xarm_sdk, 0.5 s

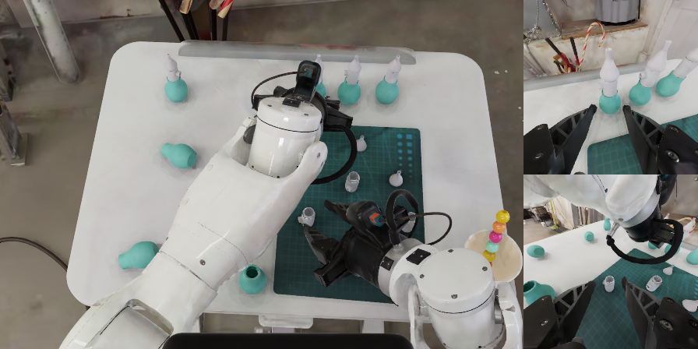R 381 -50 59, 64 56 -53, 65 -76 -1, 41. L 597 -43 35, 74 -18 -65, -26 -97 -3, 47. Camera 0 0 855, 49 4 -87, 3 -100 -2
right.set_servo_cartesian([380.6, -49.6, 58.8, -179.3, -58.0, 40.1])
right.set_gripper_position(412)
left.set_servo_cartesian([596.6, -42.6, 34.9, -177.7, -49.2, -16.7])
left.set_gripper_position(471)

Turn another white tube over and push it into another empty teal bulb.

right.set_servo_cartesian([380.6, -49.6, 58.8, -179.2, -58.0, 40.1])
right.set_gripper_position(420)
left.set_servo_cartesian([480.9, -5.4, 51.4, -177.9, -49.3, -29.4])
left.set_gripper_position(472)
